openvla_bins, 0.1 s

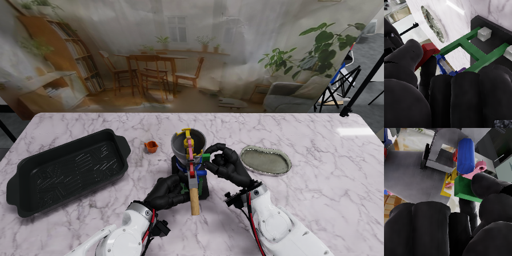R 39 82 572, -87 -27 -40, 10 72 -69, 8, tips -10 -139 182, 3 -155 186, -24 -135 99, -2 -129 88, 10 -129 84. L 3 180 603, 100 -6 8, -10 -41 91, 8, tips -6 149 192, 4 155 180, -23 135 90, -9 132 79, 7 126 76. Camera 705, 1 -68 -73

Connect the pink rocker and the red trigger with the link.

126 128 128 129 126 128 0 128 128 128 128 128 128 128 128 128 128 128 128 128 128 128 128 128 128 128 128 128 0 128 128 128 128 128 128 128 128 128 128 128 128 128 128 128
